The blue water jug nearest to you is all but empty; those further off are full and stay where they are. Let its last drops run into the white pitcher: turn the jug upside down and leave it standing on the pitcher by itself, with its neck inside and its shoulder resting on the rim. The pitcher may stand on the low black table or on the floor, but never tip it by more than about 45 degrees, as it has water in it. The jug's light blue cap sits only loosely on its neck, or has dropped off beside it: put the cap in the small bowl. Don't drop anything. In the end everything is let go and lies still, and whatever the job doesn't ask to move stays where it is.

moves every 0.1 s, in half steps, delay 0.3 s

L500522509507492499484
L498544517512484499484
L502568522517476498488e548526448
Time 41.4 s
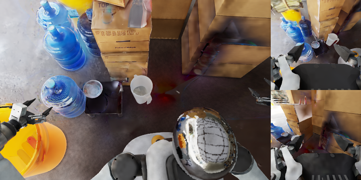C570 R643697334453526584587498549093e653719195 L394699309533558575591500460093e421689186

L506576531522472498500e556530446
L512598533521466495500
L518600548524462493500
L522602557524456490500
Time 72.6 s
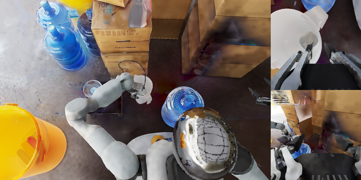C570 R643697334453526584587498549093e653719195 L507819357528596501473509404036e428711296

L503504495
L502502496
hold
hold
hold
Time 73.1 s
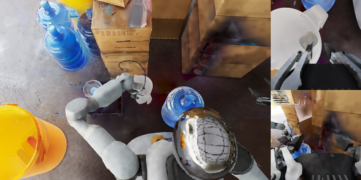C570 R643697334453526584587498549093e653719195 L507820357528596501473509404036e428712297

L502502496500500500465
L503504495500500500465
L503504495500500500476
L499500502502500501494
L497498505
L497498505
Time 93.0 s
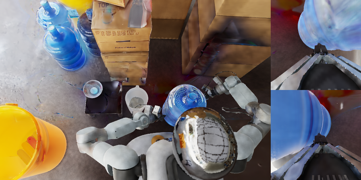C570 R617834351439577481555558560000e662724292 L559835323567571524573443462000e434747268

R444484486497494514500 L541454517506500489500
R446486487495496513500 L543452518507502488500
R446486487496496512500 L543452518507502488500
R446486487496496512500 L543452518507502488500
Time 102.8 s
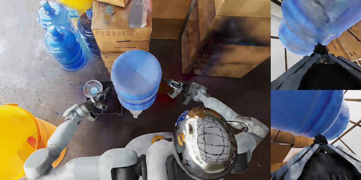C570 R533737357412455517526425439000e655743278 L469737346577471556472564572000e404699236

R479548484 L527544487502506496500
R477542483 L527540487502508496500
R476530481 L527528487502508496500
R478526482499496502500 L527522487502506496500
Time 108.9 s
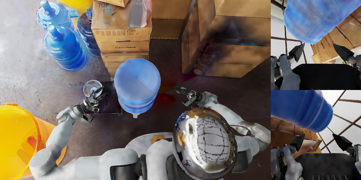C570 R560755349413454517528426439090e661740270 L456744344578471556472563573090e405705236

done
